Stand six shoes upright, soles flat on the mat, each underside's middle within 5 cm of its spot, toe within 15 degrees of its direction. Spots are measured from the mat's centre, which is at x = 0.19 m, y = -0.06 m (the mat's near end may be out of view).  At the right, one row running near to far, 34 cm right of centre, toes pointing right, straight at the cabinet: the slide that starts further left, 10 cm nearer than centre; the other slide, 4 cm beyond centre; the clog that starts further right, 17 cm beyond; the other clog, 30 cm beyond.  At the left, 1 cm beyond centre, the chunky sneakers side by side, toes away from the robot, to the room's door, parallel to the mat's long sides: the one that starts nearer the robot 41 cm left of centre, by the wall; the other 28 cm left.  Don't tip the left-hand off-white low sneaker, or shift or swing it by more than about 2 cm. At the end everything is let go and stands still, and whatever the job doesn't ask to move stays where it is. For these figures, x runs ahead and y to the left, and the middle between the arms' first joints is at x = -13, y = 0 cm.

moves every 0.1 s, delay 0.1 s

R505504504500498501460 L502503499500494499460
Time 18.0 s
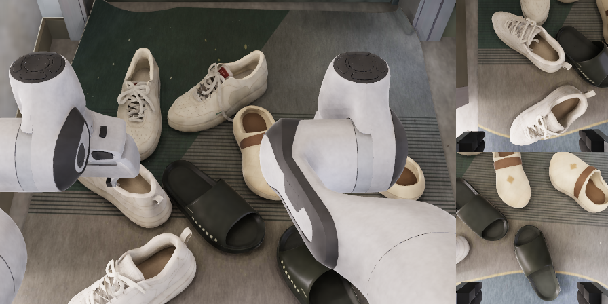C555 R543705376501600502600499504079e546621260 L440706377499600501600501498079e441621261

R510508507500495502460 L503506499501489499460
R515513511500494502477 L505510498501485499477
R516514513500494502500 L506512498501482499500
R516513514500493502508 L506511498501482498508
R517514514500492503500 L506511499502482498500
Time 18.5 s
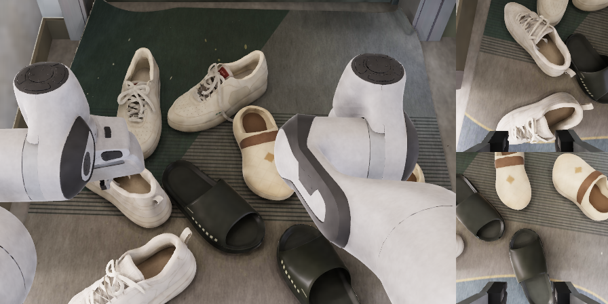C555 R550711380497600502599503515037e548618267 L443711376502600503596498526039e443621261

R517514514500492503500 L506511498501482498500
R517514513500493503500 L506512498501482498500
R516514514501493503500 L506511498501482498500
R516514514501492503500 L505512499501482498500
R516515514501492503500 L506512498501482497500
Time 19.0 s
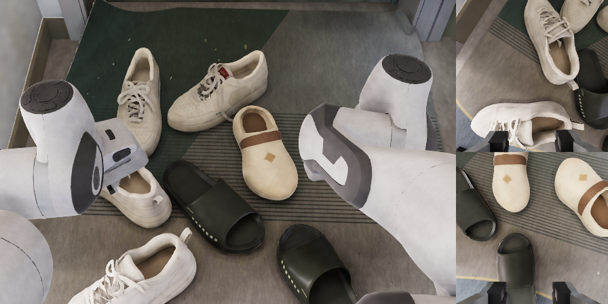C555 R558718386492600502596507528037e550615279 L445716375504600505583494555039e445621261

R516514514500493504500 L506511499501482497500
R516514514501493504500 L506511498500482498500
R516514514501492503500 L506512498500482498500
R515515514501492503500 L506512499500482497500
R516515514501493503500 L506512499500482497500
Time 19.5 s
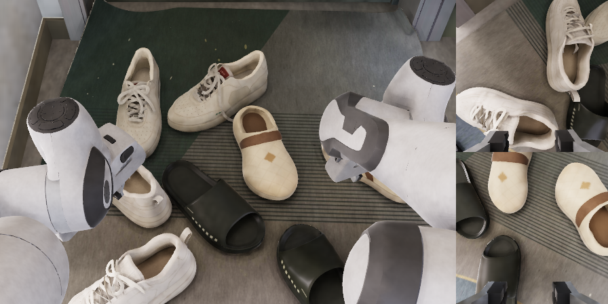C555 R567726393486599502590512542037e552614292 L448722374507599508559490580039e448621262

R517515515501493503500 L506512499500482497500
R516515514501493503500 L506512499500482497500
R516514515501493504500 L506512498500482497500
R516515514502492503500 L506512498500482497500
R517515514502492503500 L506512499500482497500
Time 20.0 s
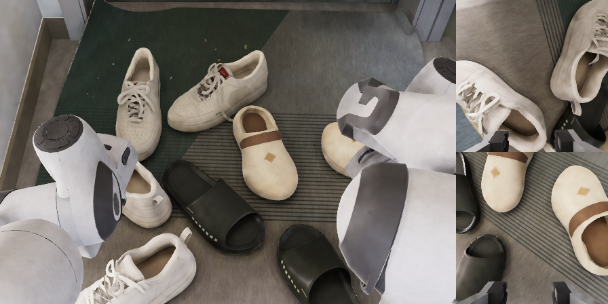C555 R575733400481598501583515554037e553616307 L451728373510599510528487595039e449620264

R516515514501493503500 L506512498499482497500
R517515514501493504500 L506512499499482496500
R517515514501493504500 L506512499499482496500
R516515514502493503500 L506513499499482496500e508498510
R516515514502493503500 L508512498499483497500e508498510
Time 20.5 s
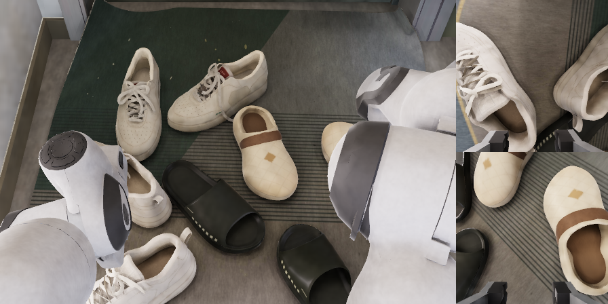C555 R584741406476597501573518565037e553620322 L454734372513598512492488599039e450618269

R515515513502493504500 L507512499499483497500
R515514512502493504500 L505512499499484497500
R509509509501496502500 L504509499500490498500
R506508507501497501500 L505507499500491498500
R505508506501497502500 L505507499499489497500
